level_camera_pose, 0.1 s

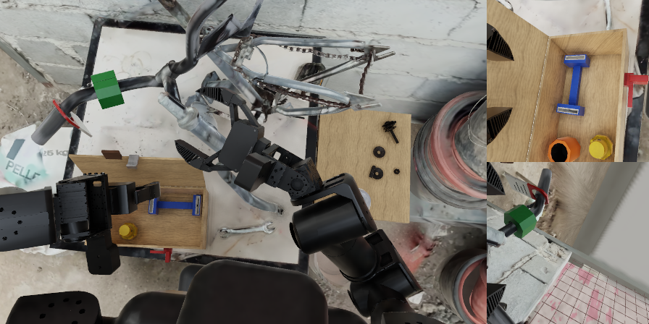R -106 658 232, -87 4 49, 42 -46 78, 92. L -215 851 131, 22 93 30, -97 23 1, 54. Camera 1051, 0 98 22, 100 0 0
R474664308413504549542454578092 L446713283522593530403523501054

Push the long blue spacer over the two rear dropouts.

R474664308413504549542454578091 L444728281512596526401511503055
